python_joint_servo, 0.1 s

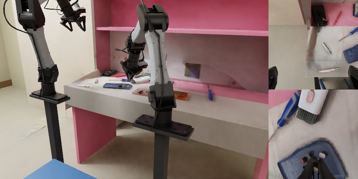R joints 46 112 77 -24 -1 60, 331 36 55, 35 38 -86, -15 -88 -45, 10. L joints 13 76 99 -84 7 10, 272 353 314, 51 -1 -86, 1 -100 2, 98. Camera -660 -584 373, 81 49 -31, 51 -86 0
right.servo_j([0.802, 1.961, 1.341, -0.411, -0.014, 1.045])
right.gripper.move(0.010)
left.servo_j([0.228, 1.322, 1.733, -1.462, 0.126, 0.180])
left.gripper.move(0.098)

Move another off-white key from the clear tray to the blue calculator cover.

right.servo_j([0.831, 2.040, 1.363, -0.328, 0.026, 0.978])
right.gripper.move(0.000)
